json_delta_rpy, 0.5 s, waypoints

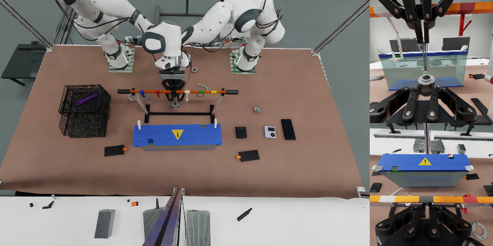R 446 -36 281, 53 0 -85, 1 -100 0, 13. L 453 -36 158, 99 1 -15, 1 -100 -6, 29. Camera 868 27 1050, -31 0 -95, -1 100 0

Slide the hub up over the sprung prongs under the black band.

{"right": {"position": {"x": 0.1, "y": 0.1, "z": 0.2}, "rotation": {"roll": 0.1, "pitch": -0.1, "yaw": 0.1}, "grip": 0.00}, "left": {"position": {"x": 14.4, "y": 0.2, "z": 10.5}, "rotation": {"roll": -1.3, "pitch": -4.4, "yaw": 0.0}, "grip": 0.00}}
